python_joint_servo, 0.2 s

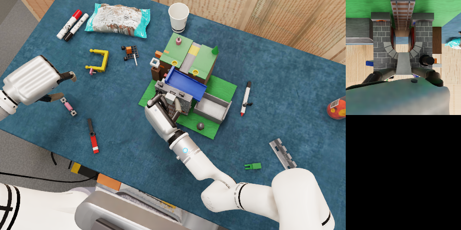R joints 56 -117 0 -66 -89 63 -104, 365 60 120, 93 -3 -36, 3 100 1, 27, tips -4 72 125, -2 123 132, -9 86 77, -27 86 72, -46 90 69. L joints 11 -63 -19 -99 122 67 18, 259 327 185, 34 -16 -93, 84 -39 38, 46, tips -2 63 136, -1 131 143, 10 86 85, 28 87 81, 46 93 78. Camera 132 -46 767, 28 11 -95, 39 -92 0
right.servo_j([0.969, -2.050, -0.001, -1.144, -1.551, 1.105, -1.819])
right.gripper.move(0.027)
right.move_thumb(-0.004, 0.072, 0.125)
right.move_index(-0.002, 0.123, 0.132)
right.move_middle(-0.009, 0.086, 0.077)
right.move_ring(-0.027, 0.086, 0.072)
right.move_little(-0.046, 0.090, 0.069)
left.servo_j([0.198, -1.096, -0.336, -1.730, 2.131, 1.171, 0.308])
left.gripper.move(0.046)
left.move_thumb(-0.002, 0.063, 0.136)
left.move_index(-0.001, 0.131, 0.143)
left.move_middle(0.010, 0.086, 0.085)
left.move_ring(0.028, 0.087, 0.081)
left.move_little(0.046, 0.093, 0.078)

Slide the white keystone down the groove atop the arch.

right.servo_j([0.968, -2.051, -0.002, -1.141, -1.552, 1.104, -1.816])
right.gripper.move(0.041)
right.move_thumb(-0.004, 0.070, 0.125)
right.move_index(-0.002, 0.125, 0.132)
left.gripper.move(0.055)
left.move_thumb(-0.002, 0.063, 0.135)
left.move_index(-0.001, 0.130, 0.143)
